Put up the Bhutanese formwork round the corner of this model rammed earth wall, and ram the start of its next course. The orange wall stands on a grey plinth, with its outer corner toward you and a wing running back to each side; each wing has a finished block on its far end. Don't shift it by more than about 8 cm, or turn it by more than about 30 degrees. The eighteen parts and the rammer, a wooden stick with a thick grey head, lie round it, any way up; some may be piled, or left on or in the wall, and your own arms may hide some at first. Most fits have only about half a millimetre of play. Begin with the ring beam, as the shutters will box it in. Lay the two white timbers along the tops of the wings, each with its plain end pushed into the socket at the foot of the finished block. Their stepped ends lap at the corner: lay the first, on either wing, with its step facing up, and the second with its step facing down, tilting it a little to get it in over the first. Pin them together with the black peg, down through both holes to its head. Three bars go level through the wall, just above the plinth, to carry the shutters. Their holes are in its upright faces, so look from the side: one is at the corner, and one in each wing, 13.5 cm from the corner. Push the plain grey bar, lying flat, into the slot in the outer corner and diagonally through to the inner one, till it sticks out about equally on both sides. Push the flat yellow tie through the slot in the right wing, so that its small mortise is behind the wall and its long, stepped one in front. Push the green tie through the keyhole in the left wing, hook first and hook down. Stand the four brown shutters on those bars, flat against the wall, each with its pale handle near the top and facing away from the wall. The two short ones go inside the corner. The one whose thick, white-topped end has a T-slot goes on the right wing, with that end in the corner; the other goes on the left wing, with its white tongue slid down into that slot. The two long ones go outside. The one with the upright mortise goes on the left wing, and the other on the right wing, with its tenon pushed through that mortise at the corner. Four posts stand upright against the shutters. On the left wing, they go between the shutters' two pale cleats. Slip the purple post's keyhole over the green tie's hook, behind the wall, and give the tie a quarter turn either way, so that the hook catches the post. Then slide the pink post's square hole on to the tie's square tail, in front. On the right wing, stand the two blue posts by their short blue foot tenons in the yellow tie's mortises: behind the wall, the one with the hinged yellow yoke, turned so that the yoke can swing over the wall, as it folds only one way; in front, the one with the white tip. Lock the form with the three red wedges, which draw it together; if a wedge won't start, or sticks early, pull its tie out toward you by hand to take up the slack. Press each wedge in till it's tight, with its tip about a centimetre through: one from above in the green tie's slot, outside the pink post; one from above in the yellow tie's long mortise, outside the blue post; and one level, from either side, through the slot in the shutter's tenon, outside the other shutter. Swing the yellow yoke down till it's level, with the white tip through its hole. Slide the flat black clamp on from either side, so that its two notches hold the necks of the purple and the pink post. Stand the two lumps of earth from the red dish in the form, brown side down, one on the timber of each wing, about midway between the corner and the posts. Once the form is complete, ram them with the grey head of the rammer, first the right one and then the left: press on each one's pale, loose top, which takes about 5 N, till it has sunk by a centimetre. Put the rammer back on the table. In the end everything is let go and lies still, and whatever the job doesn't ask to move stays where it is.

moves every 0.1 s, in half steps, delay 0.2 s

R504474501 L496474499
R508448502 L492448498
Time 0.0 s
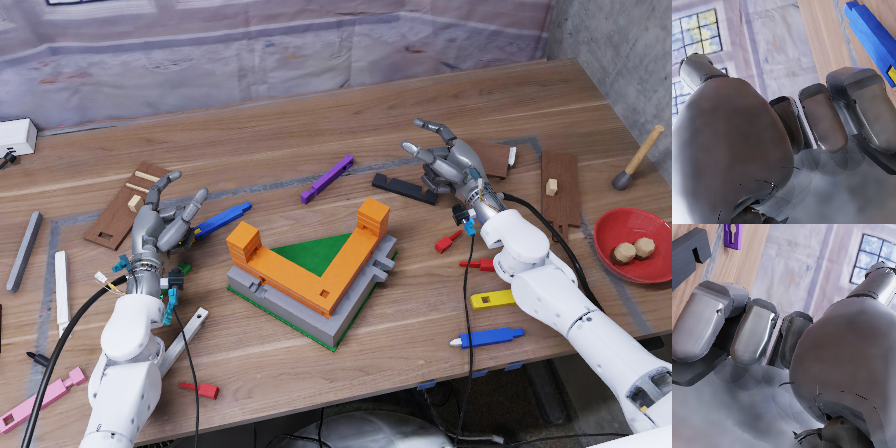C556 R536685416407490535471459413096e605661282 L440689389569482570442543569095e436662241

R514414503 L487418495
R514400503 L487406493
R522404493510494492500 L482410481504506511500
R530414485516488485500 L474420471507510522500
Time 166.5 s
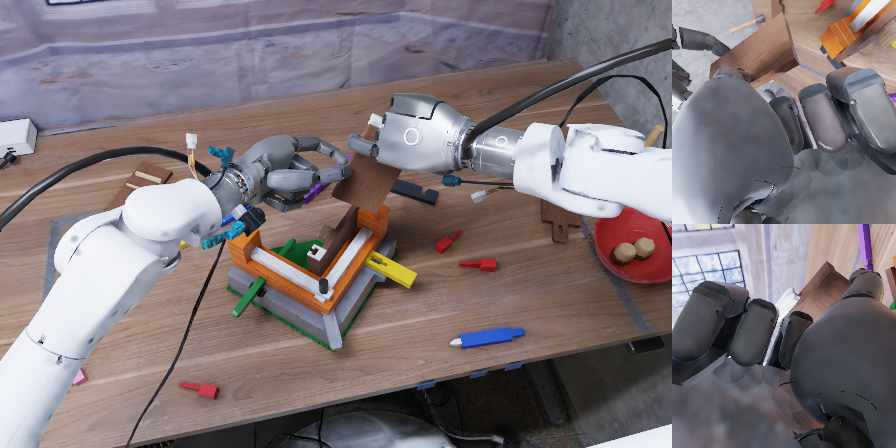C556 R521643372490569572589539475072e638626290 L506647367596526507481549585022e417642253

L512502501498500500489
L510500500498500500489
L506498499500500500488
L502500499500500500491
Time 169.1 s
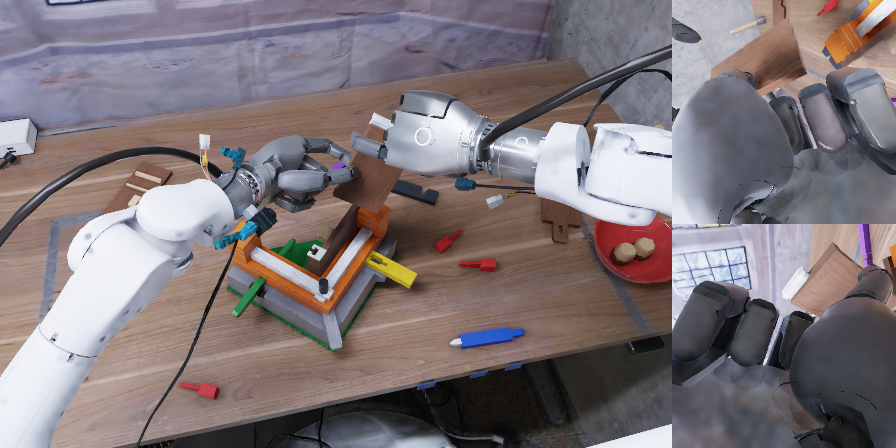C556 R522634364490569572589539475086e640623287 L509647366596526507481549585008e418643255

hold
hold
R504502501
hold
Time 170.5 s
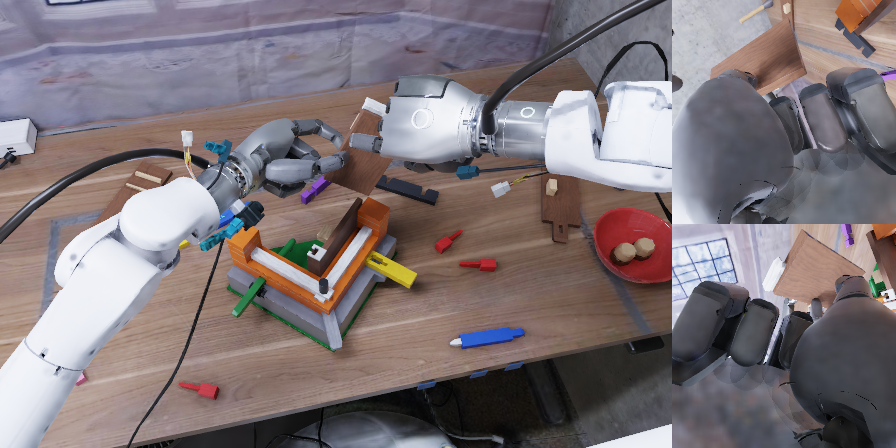C556 R519628356488581558589534470039e637620295 L505640368596525509483531593008e415642250

R474522453464494504500 L468514507527510517495
R475536451464494504500 L468516507525512518495
R474542453464492504500 L469514509524512520495
R485532470475496502500 L478508507515508514495
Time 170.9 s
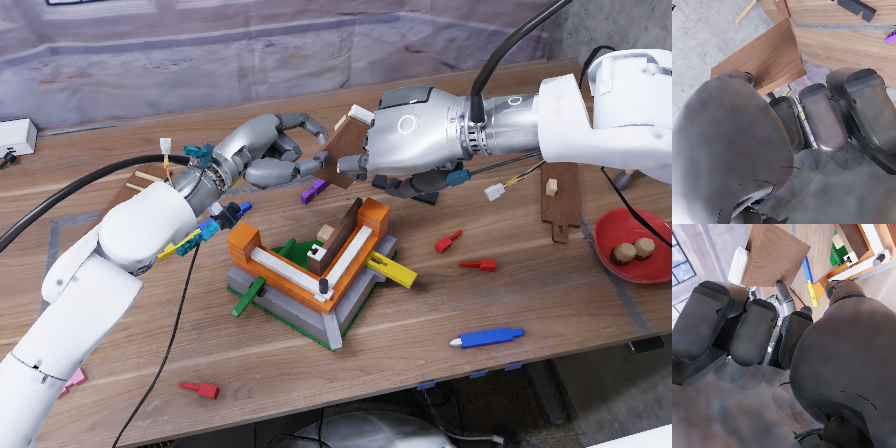C556 R514632345484592535590528466025e633621300 L499642369594533508489509599008e413640246

R486536472479496503500 L482506508511506513495
R482546463474494504500 L480508508516510518495
R484546463475492502500 L480506508515508516495
R483548467477492503500 L480508508511506515495
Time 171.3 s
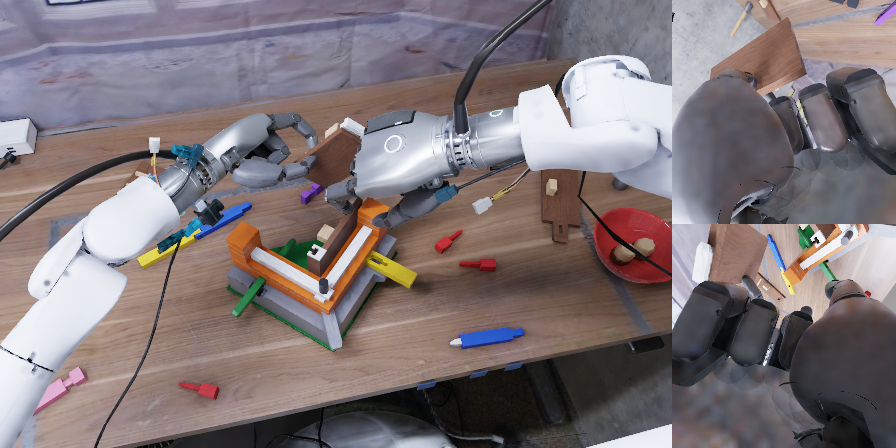C556 R511639337481597517591524466025e631624300 L495644370590543506496496600008e412639247

R483556465474492504500 L482510506510508519495
R482564461472492504500 L480510506512510519495
R483564465477494503500 L480508508512510519495
R483566465479494503500 L482510508510508521495
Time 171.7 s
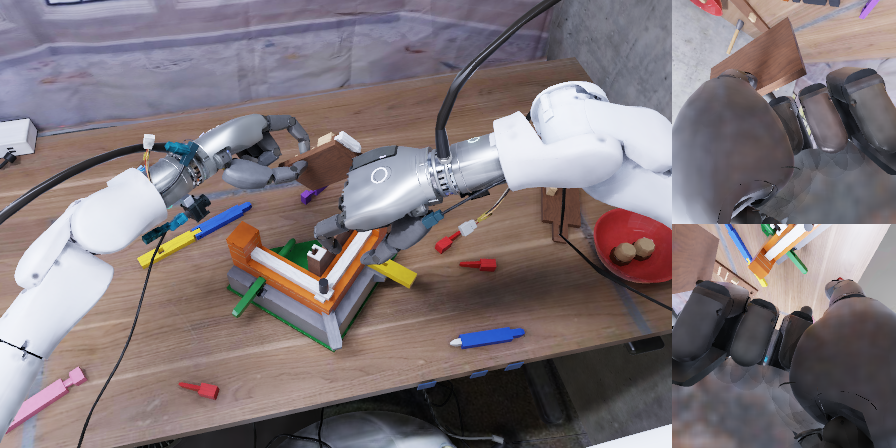C556 R507649330478598499592520468025e629630299 L492647370585553504503488599008e411636250

R485568466477492503500 L482510506508508520495
R490546479483496502500 L488502506506506512495
R490546483487496503500 L488504506505506514495
R489558479487494503500 L487512503506508518495
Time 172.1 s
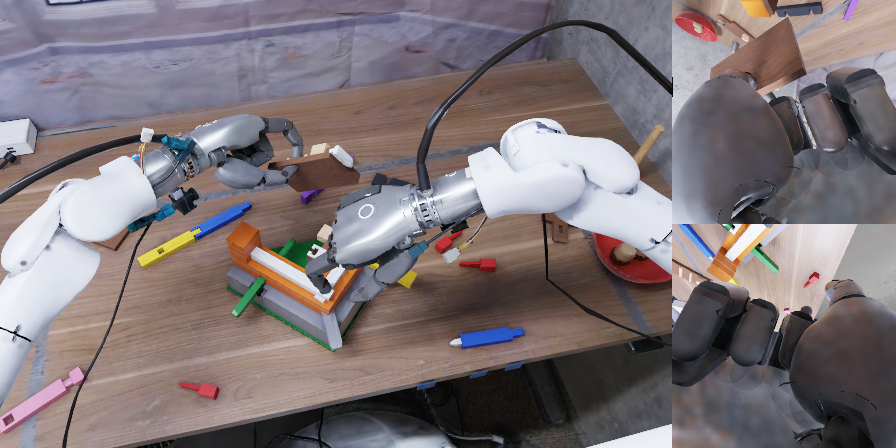C556 R504661323477596484594518470025e626635297 L488650371577564502512483598008e410634253

R488574473481494502500 L485512505508508520495
R492546482487498501500 L488504506505504514495
R495548486490498500500 L489508504505506515495
R492558484489496502500 L485518503505510524495
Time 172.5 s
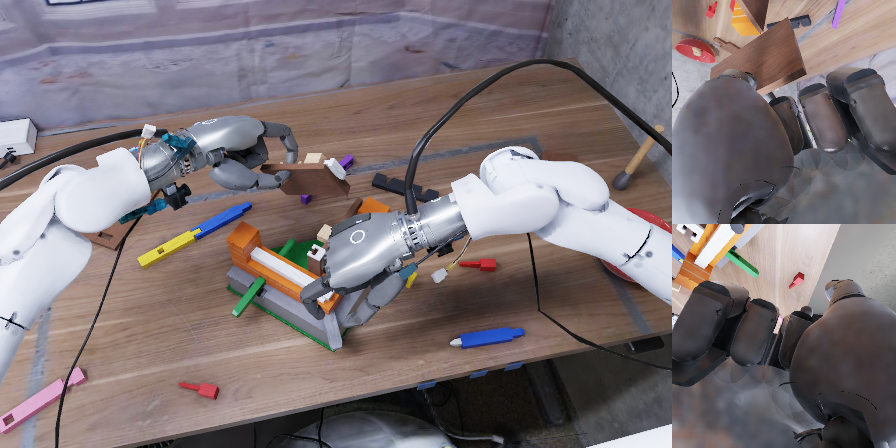C556 R502671319476594475595517472025e623640295 L486653371569573501519482597008e410632255

R493560484489498502500 L485514503504508519495
R496552491492498500500 L486514505505510524495
R497550495 L482530500503512531495
R499534498 L482534498503514531495
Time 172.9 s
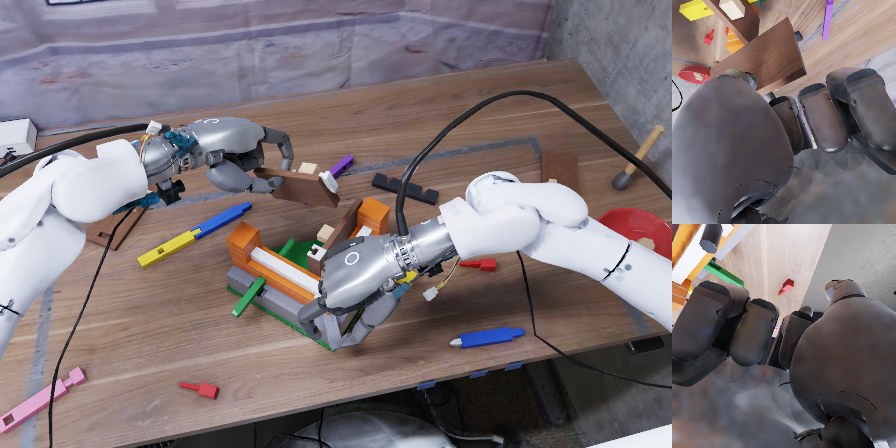C556 R501681316475592469595517474025e621644294 L483658370557582498527483595008e410629258

R500512498 L482536496501514531495
L487538495500510527495
L493530494500506518495
L497524493501506513495
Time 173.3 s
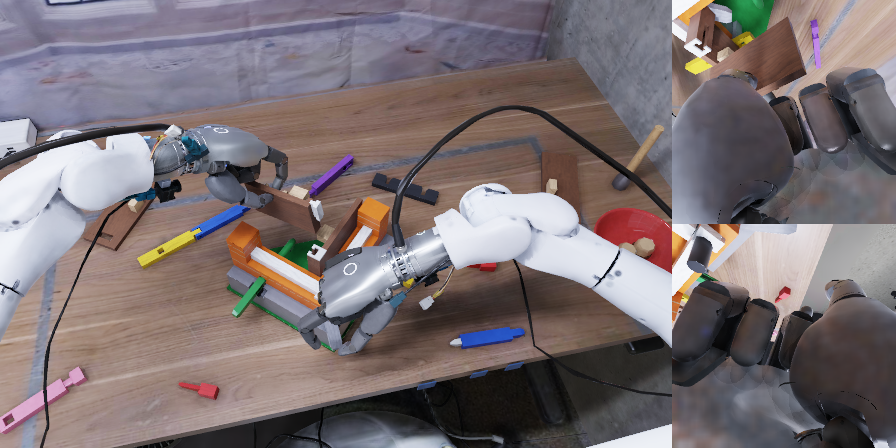C556 R501686315476592468595516474025e620645293 L479667369537593494539490592008e410627262

L501518494500506510495
L501514494501502506495
L501510496
L501512494
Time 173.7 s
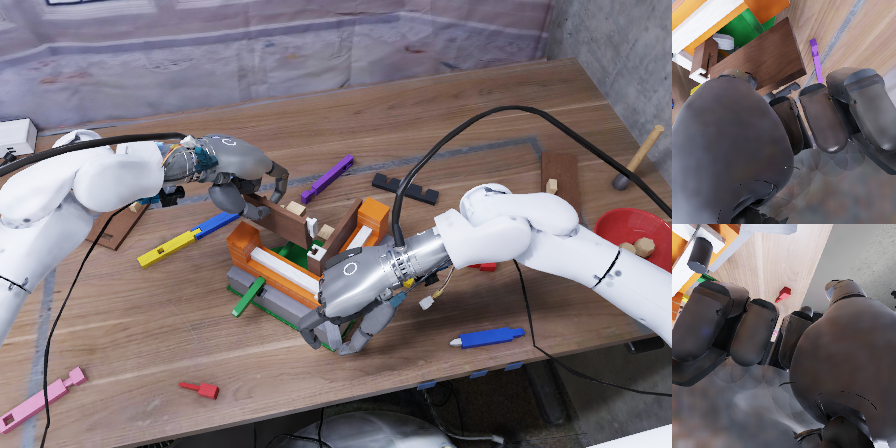C556 R501686315476592468595516474025e620645293 L477673367528596492543495590008e410626263

L501512494500502502495
L501512494
L501512496
L500508498
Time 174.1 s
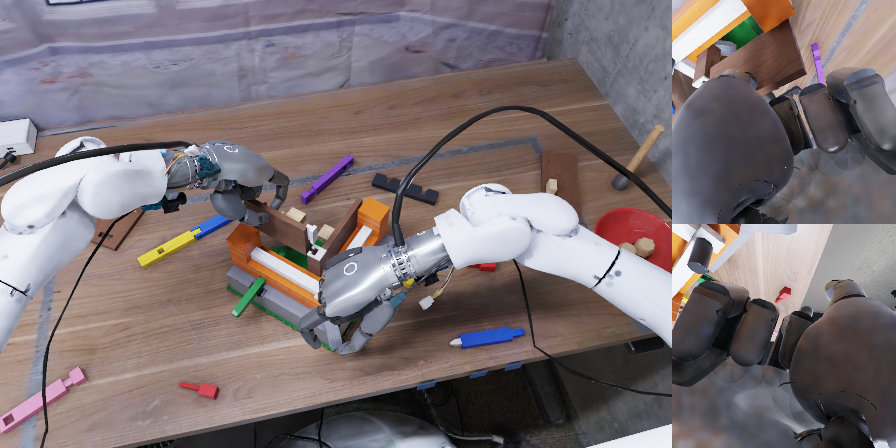C556 R501686315476591468595516474025e620645293 L477675366526596492543495590008e410627262

L499506498
hold
hold
hold
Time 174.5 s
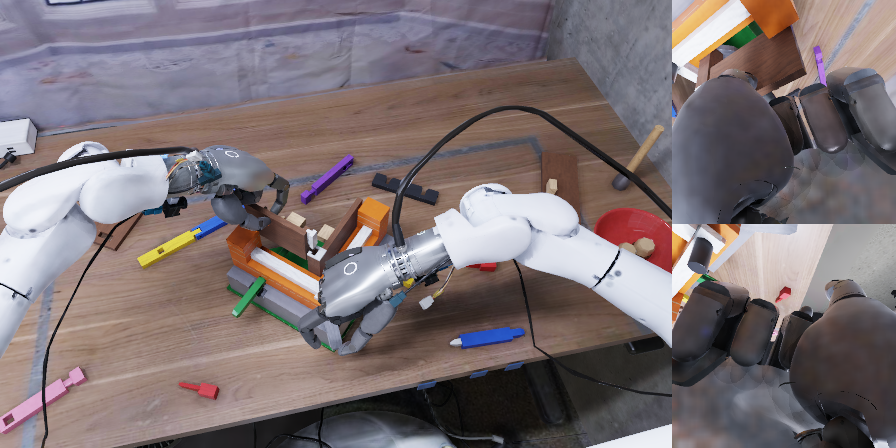C556 R501686315476591468595516474025e620645293 L477677365526596492544496590008e410627261

hold
L502500500
L502502499502498499495
L503508497
L502514492
L501514494
L500514498
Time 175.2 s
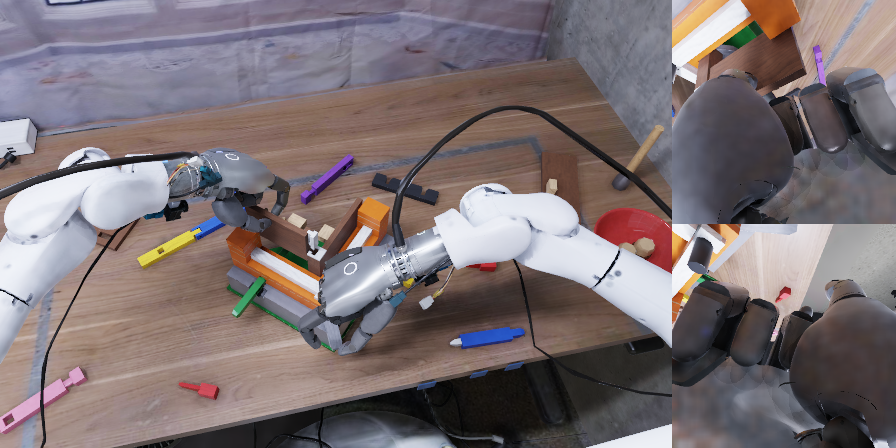C556 R501686315476591468595516474025e620645293 L478678365527596493543494590008e410628260

L502512500
L502514500
L502514499
L502512499
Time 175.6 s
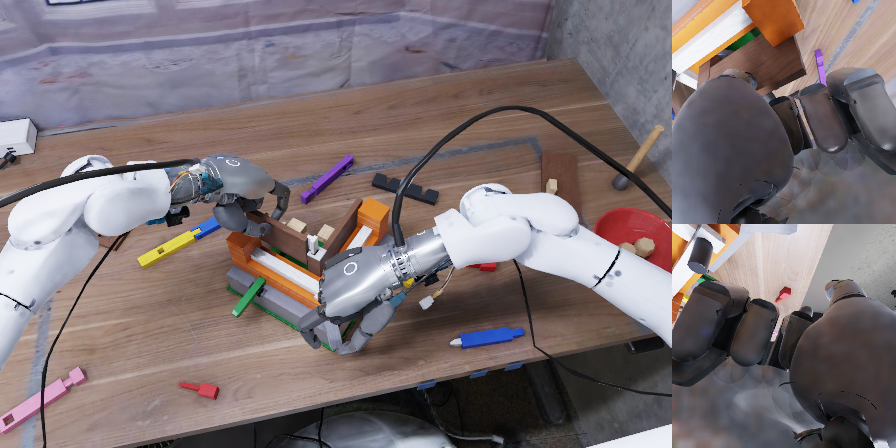C556 R501686315476591468595516474025e620645293 L478680364527596494543494590008e410628259

L502506499
hold
hold
hold
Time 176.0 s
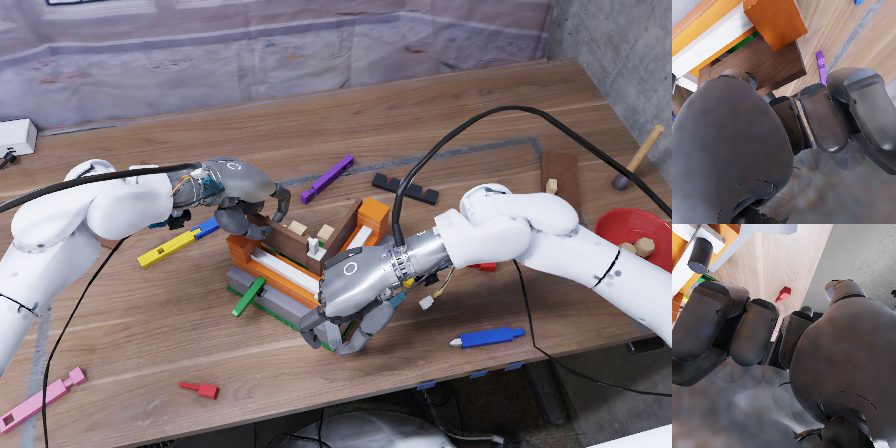C556 R501686315476591468595516474025e620645293 L478682364527596494543494590008e410629259

L500512500
L500520500
L500524498
L502520499
L502518500
L500516500
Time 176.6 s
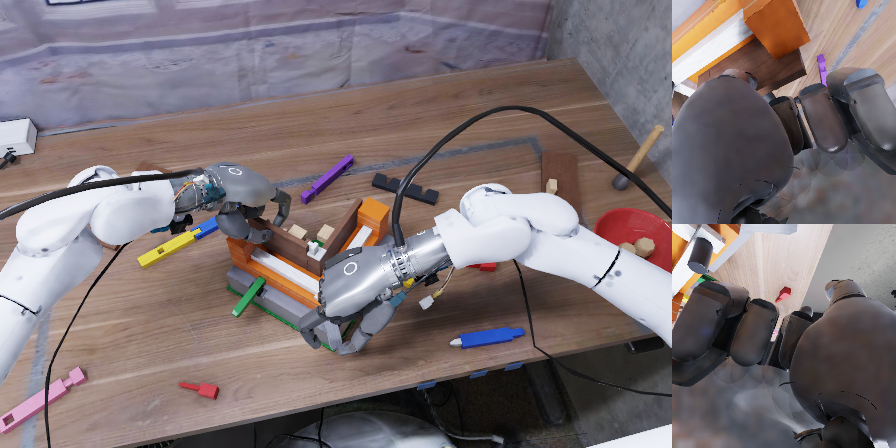C556 R501686315476591468595516474025e620645293 L478685364527596494543494590008e411630259

L500516500
L500516500
L502510499
L502504500
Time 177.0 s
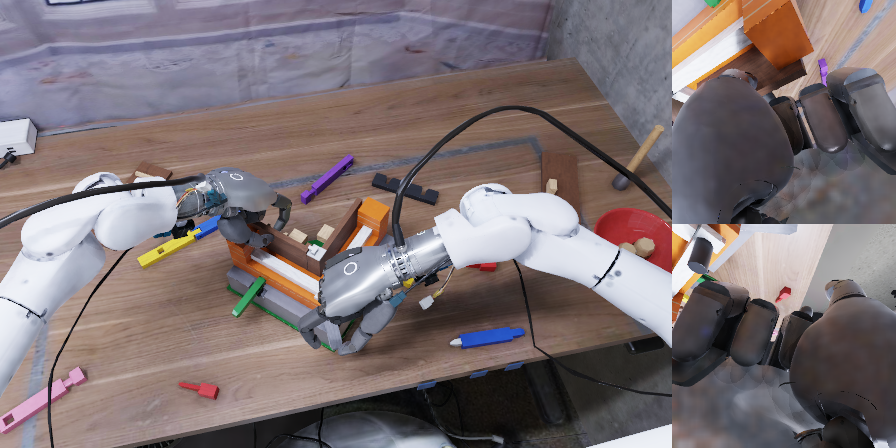C556 R501686315476591468595516474025e620645293 L478688364527596494543494590008e411631259

L500502500
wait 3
L500500500502500500514
L500500500502500500509
hold
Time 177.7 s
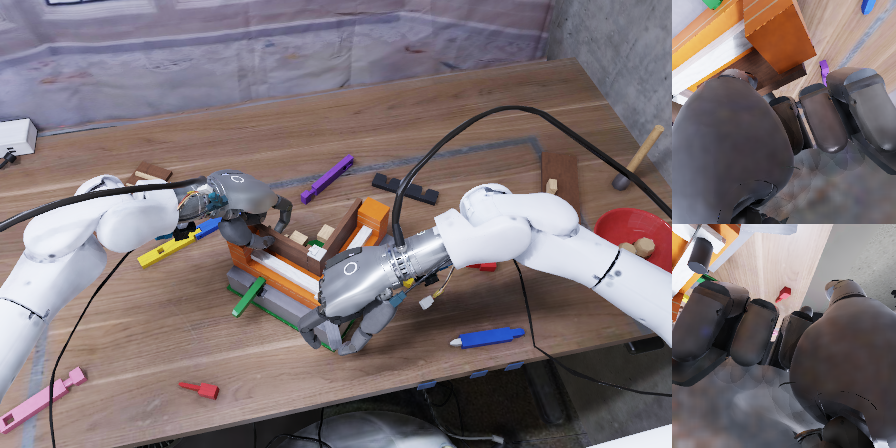C556 R501686315476591468595516474025e620645293 L478689364527596494543494590008e412631260

hold
hold
hold
L498498501500500500516
L495496503500500500516
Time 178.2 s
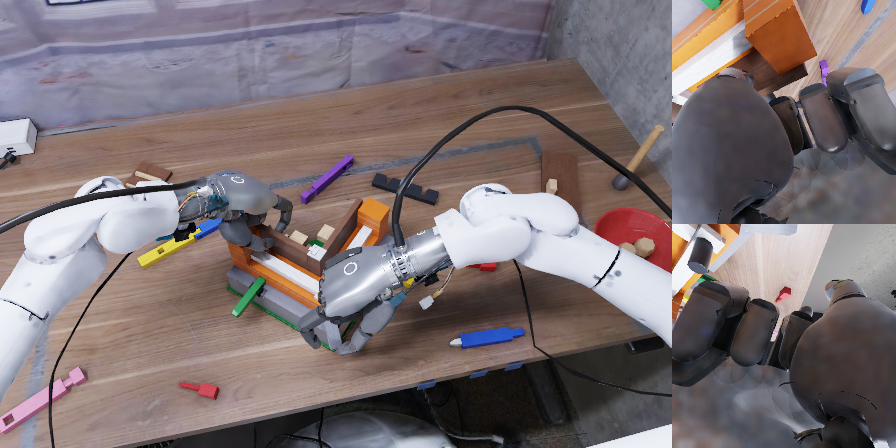C556 R501686315476591468595516474025e620645293 L478689364527596494543494590013e412631259

L493484503500500500508
L493474503
L495462503
L495456503
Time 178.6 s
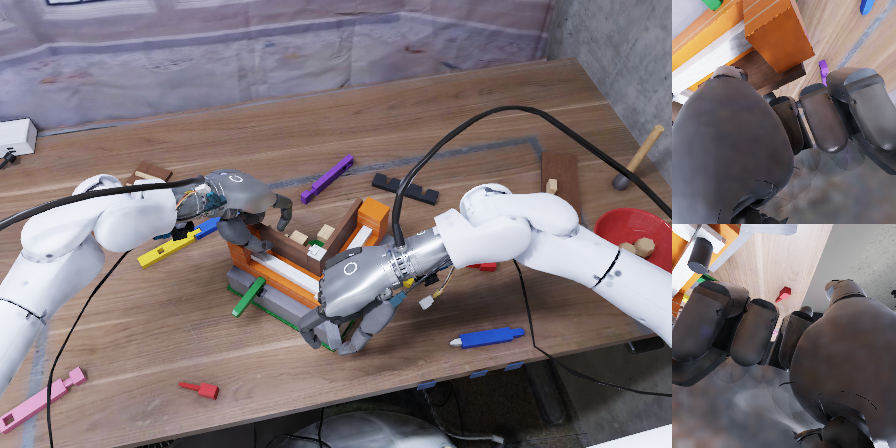C556 R501686315476591468595516474025e620645293 L477688364527596494543494590027e411631259

L495454503
L495454503
L498470501
L497486503
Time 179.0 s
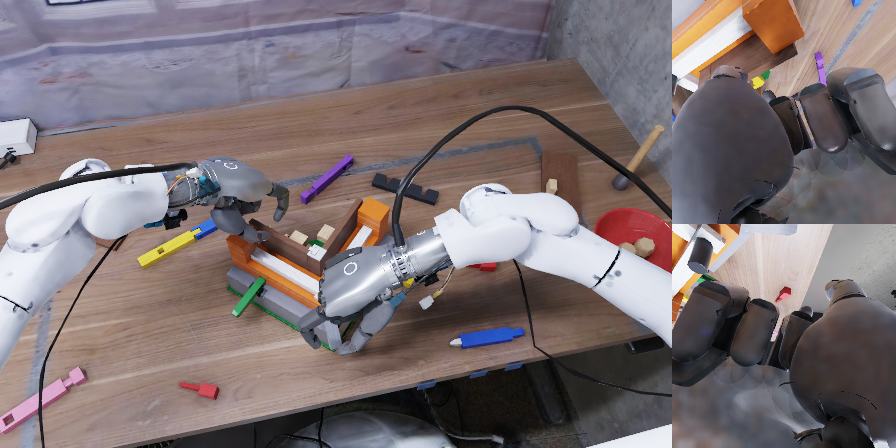C556 R501686315476591468595516474025e620645293 L476680364527596493543494590027e410628259

hold
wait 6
R499474504
R498446508500502500500
R495418521507504497500
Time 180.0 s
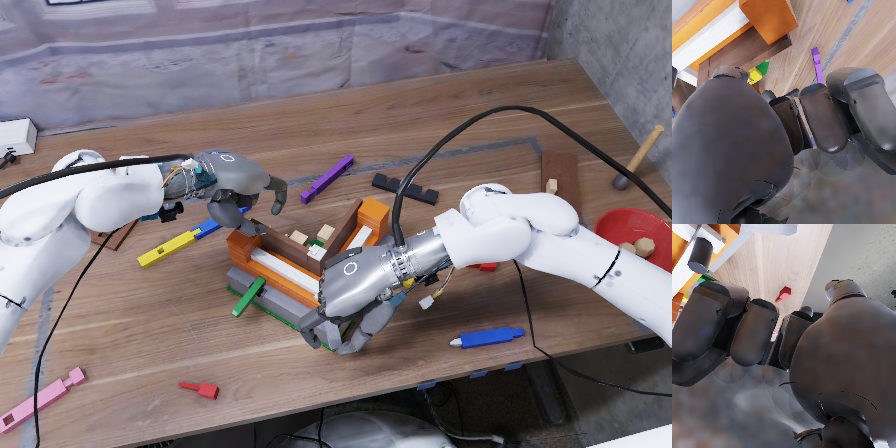C556 R501686315476591467595516473025e620645294 L476677364527596494543494590027e409627259

R495408532512506494500
R491398545514510493500
R491398555516512492500
R488402567519514490500
